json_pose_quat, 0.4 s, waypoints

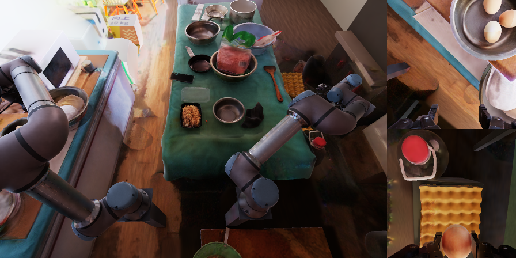R 655 -881 329, 20 11 -97, -2 99 11, 42. L 404 777 652, 4 -13 -99, 77 64 -5, 60. Camera -194 -15 1405, 53 1 -85, -1 -100 -2
{"right": {"position": [0.655, -0.881, 0.329], "rotation": [0.103, -0.004, 0.993, 0.055], "gripper": 0.042}, "left": {"position": [0.404, 0.777, 0.652], "rotation": [0.047, 0.424, 0.903, -0.050], "gripper": 0.060}}

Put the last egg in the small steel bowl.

{"right": {"position": [0.611, -0.793, 0.476], "rotation": [0.105, 0.008, 0.984, 0.143], "gripper": 0.025}, "left": {"position": [0.427, 0.613, 0.659], "rotation": [0.114, 0.475, 0.865, -0.114]}}
